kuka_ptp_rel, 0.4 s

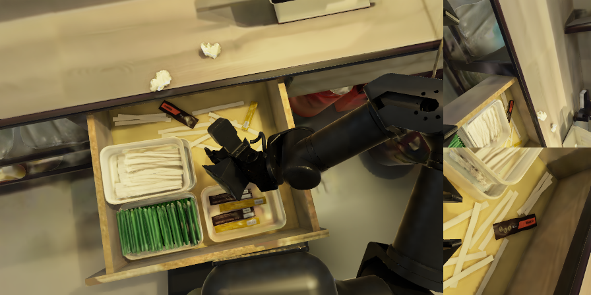R joints 72 -153 -40 -134 -122 -16 -45, 373 10 -77, 52 39 -76, 56 -83 -4, 41. L joints 52 53 96 -123 34 67 -85, 253 529 180, 69 -43 -59, -50 -86 4, 105. Camera 201 27 772, 19 -4 -98, -20 -98 0

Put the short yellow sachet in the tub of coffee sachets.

R: PTP_REL {A1 8.83, A2 -4.15, A3 -3.97, A4 8.25, A5 -15.11, A6 -21.70, A7 -15.44}
R: GRIP(42.1)
